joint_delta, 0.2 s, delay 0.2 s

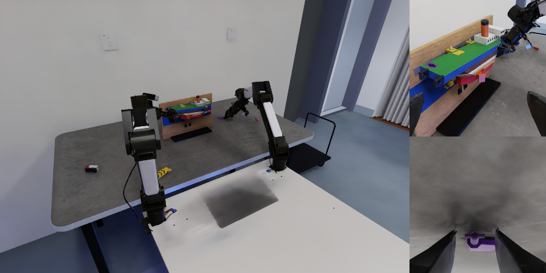R joints -17 142 117 -36 -31 138, 577 -400 15, 52 34 -78, -54 84 1, 31. L joints -15 70 47 8 39 12, 342 102 251, 56 -80 -23, -82 -57 0, 88. Camera -577 430 666, 75 -43 -49, -50 -87 0

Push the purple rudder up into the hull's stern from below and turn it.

R476438463461488475501 L500500500500500500501
